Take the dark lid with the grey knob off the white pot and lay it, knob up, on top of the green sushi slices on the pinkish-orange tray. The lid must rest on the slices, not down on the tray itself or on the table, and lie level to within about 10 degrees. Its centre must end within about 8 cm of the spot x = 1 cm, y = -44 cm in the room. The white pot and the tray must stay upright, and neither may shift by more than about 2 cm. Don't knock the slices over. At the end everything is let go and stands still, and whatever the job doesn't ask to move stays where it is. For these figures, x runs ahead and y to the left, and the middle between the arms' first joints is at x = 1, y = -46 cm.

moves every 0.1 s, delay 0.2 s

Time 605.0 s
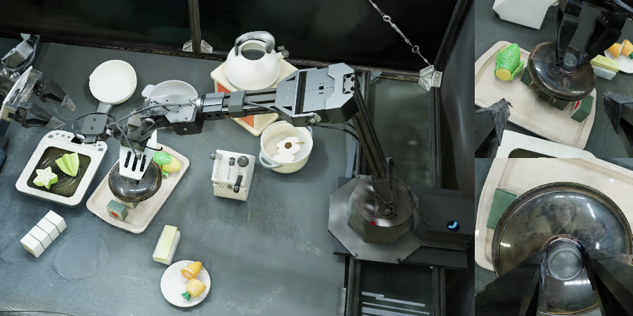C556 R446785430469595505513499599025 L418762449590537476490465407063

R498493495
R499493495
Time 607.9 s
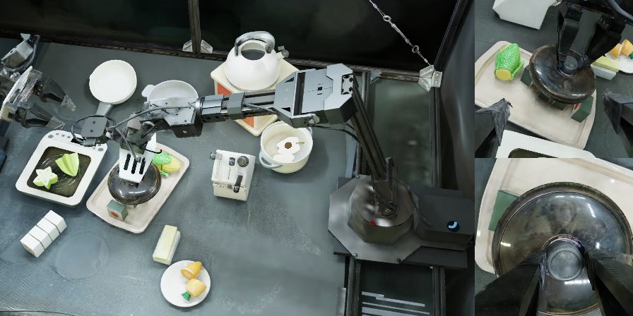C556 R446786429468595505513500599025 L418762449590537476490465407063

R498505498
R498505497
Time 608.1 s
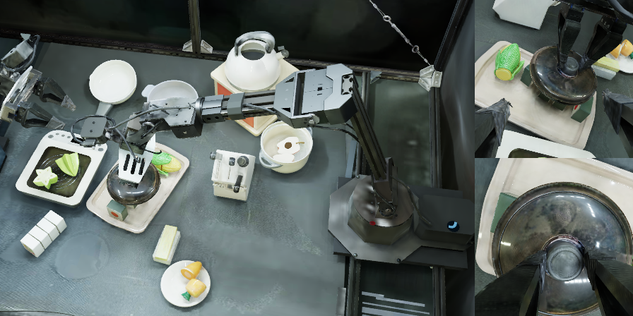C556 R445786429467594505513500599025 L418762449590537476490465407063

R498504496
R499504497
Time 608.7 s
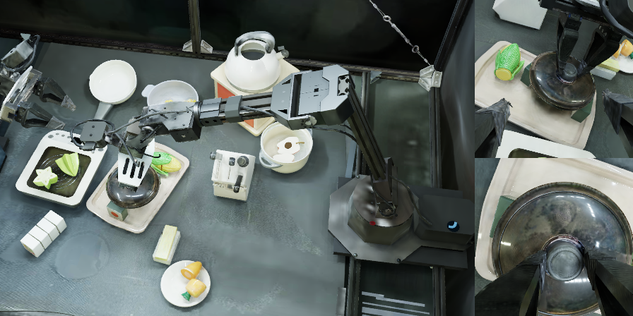C556 R445789429467594504513500599025 L418762449590537476490465407063

R500505499
R500506498
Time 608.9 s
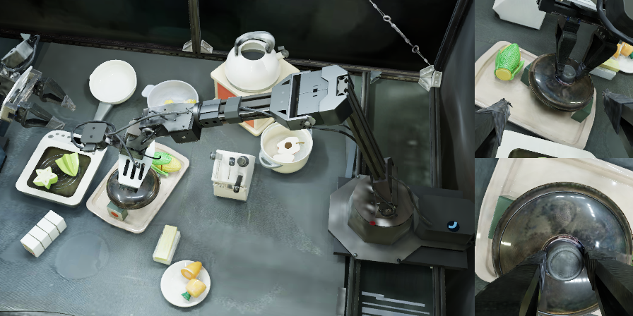C556 R445790429467594504513500599025 L418762449590537476490465407063

R499504498
R500500500
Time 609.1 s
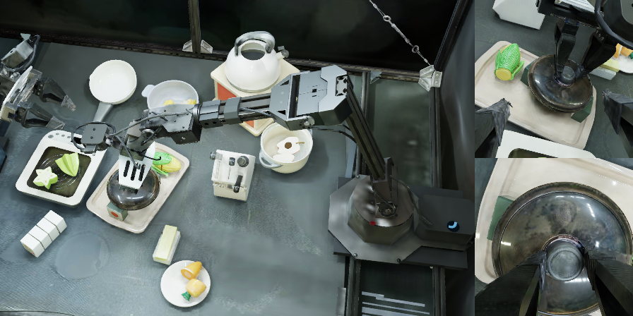C556 R445791429467594505512500599025 L418762449590537476490465407063

R500500500
hold
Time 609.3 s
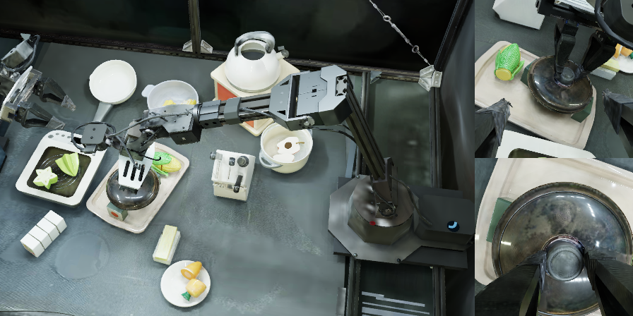C556 R444791429467594505512499599025 L418762449590537476490465407063

hold
R499498500500500501538
R499498499500500500538
R500496500500500500532
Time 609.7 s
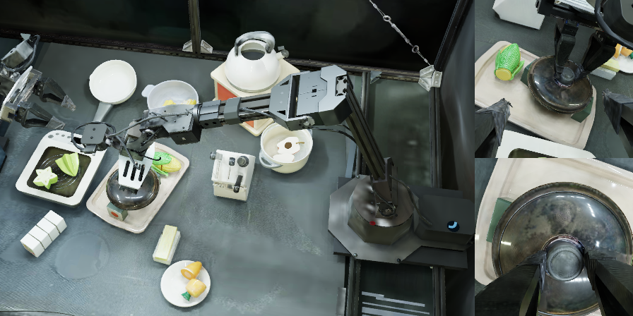C556 R445791429467594505512499599028 L418762449590537476490465407063

R499494500500500501512
R499487500
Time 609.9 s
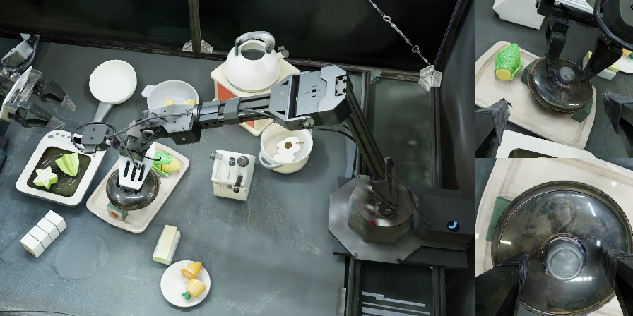C556 R445791429467594505512499599055 L418762449590537476490465407063

R498480501
R499468499
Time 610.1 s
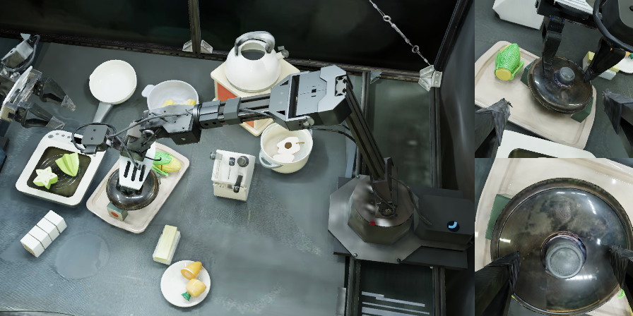C556 R445791429468595505512499599062 L418762449590537476490465407063

R498456500500500503500
R501446500500500504500
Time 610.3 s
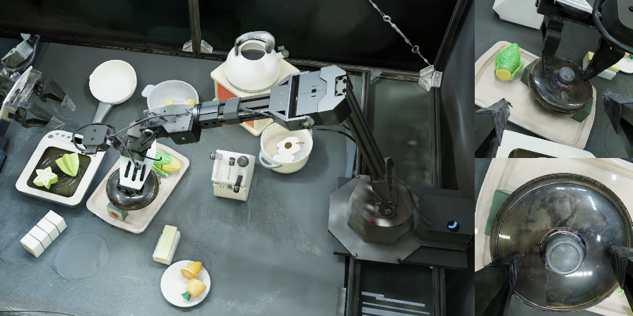C556 R446791428470595504512499599062 L418762449590537476490465407063

R503442500501500504500
R504447500501500504500
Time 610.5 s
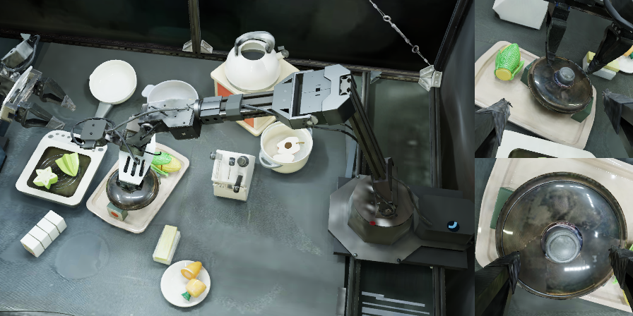C556 R446785428470595504513500599062 L418762449590537476490465407063

R503454500501500503500
R501468499500500503500
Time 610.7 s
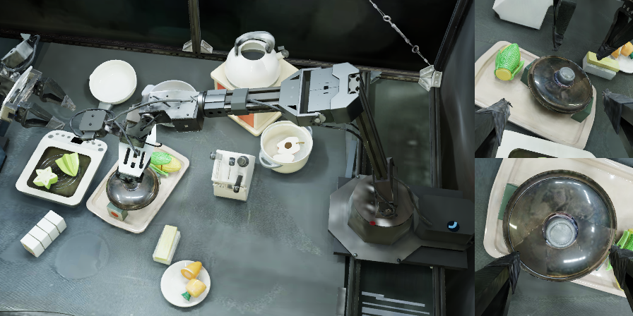C556 R448778428469595504513499599062 L418762449590537476490465407063

R499478500500500503500
R498483500500500504500
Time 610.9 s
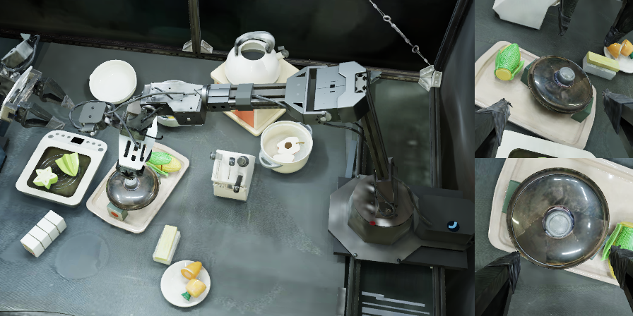C556 R448773428470595505513499599062 L418762449590537476490465407063

R497485499500500504500
R497486500500500503500
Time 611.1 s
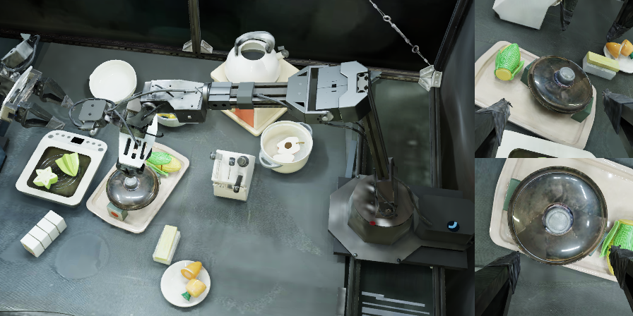C556 R449772428470595505513499599062 L418762449590537476490465407063

R498486500500500503500
R497486500501499504500
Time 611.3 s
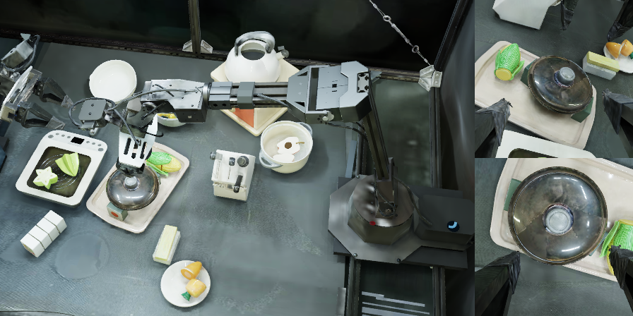C556 R449771428470595505513499599062 L418762449590537476490465407063

R497487500500499503500
R498487500500500503500
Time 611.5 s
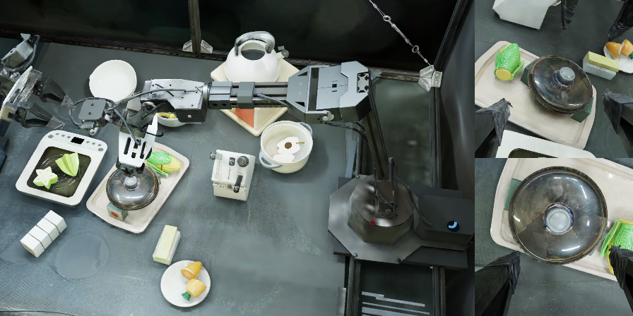C556 R449771428470595504513499599062 L418762449590537476490465407063

R498488500500500503500
R497488501500500503500
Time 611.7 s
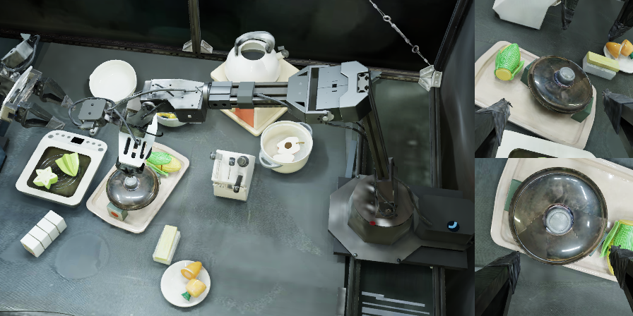C556 R449771428470595504513499599062 L418762449590537476490465407063

R497487500501500503500
R497488500501500503500
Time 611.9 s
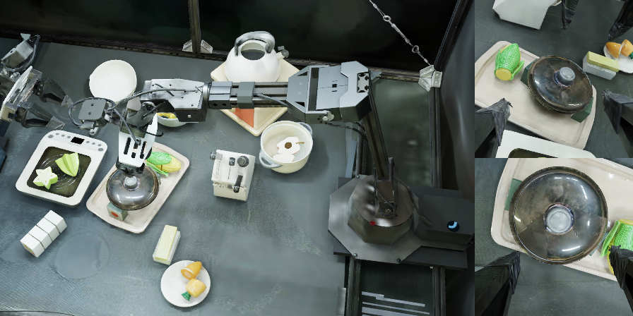C556 R449771428470595504513499599062 L418762449590537476490465407063

R498488500501500503500
R497488500500500504500
R497488500500500504500
R498488500500500503500
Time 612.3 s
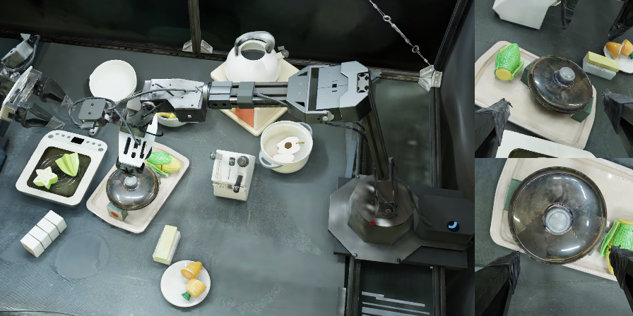C556 R449771428470595505513499599062 L418762449590537476490465407063

R499488500
R499487499500500503500
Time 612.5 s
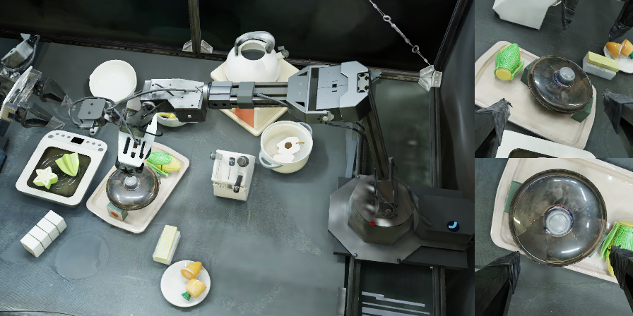C556 R448771428469595505513499599062 L418762449590537476490465407063

R498488499500500503500
R498488499500499503500
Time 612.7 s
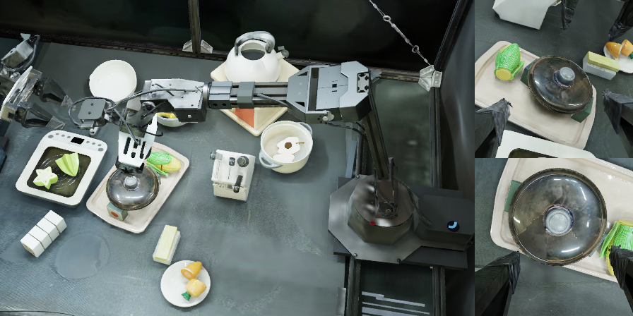C556 R448771428469595505513499599062 L418762449590537476490465407063

R498488500500500503500
R498488500501500503500
R498488500501500503500
R498488499500500503500
R498488499500500503500
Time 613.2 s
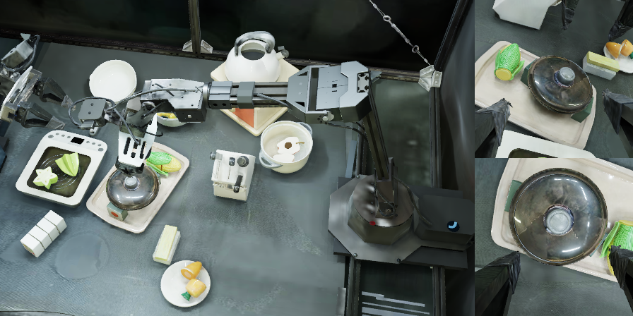C556 R448771428469595505513499599062 L418762449590537476490465407063

R498487500500500503500
R498488500500500503500
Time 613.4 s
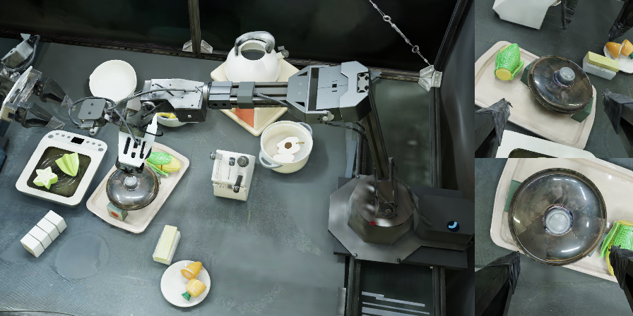C556 R448771428469595505513499599062 L418762449590537476490465407063

R498488499500499503500
R498487499500500503500
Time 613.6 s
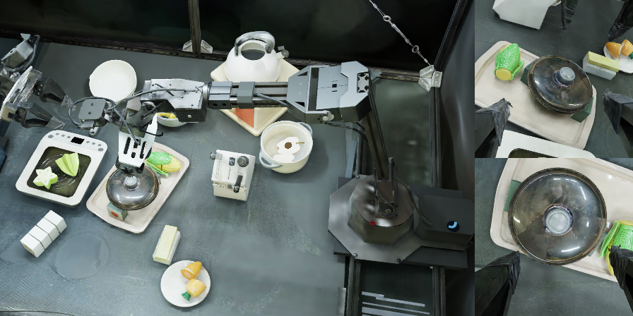C556 R449771428469595505513499599062 L418762449590537476490465407063

R498488500500500503500
R498488500501500503500
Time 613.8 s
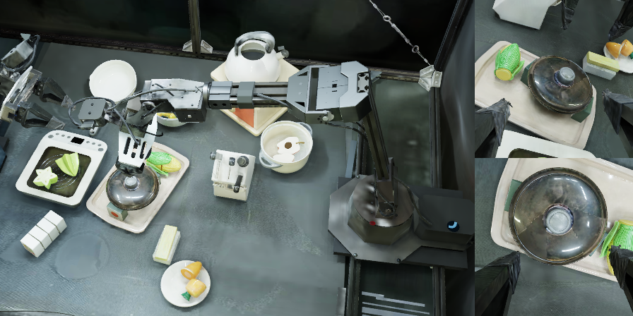C556 R449771428469595504513499599062 L418762449590537476490465407063

R498488500501500503500
R498488500500500503500
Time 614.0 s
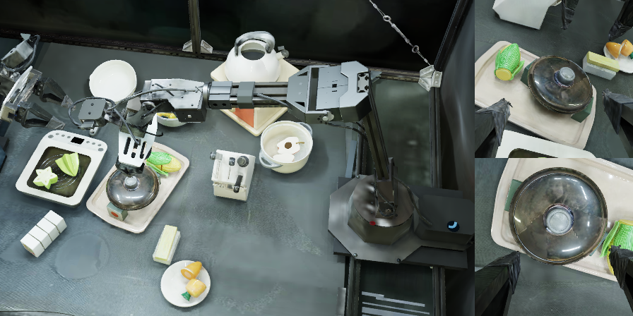C556 R449771428469595504513500599062 L418762449590537476490465407063

R498488500500500503500
R498488499500500503500
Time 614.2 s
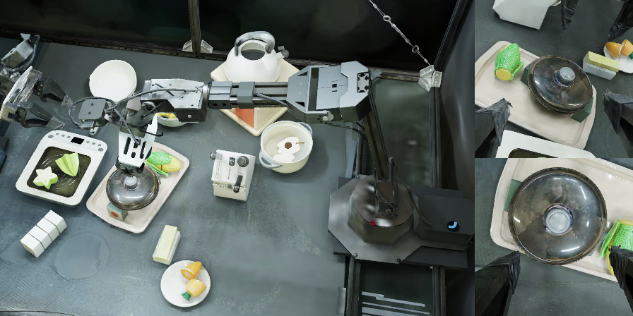C556 R449771428469595505513499599062 L418762449590537476490465407063

R498488499500500503500
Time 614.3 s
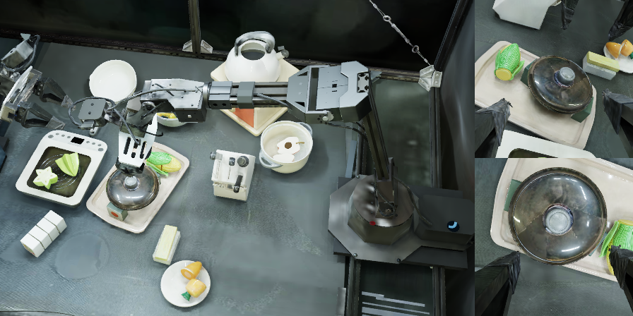C556 R449771428469595505513499599062 L418762449590537476490465407063

done
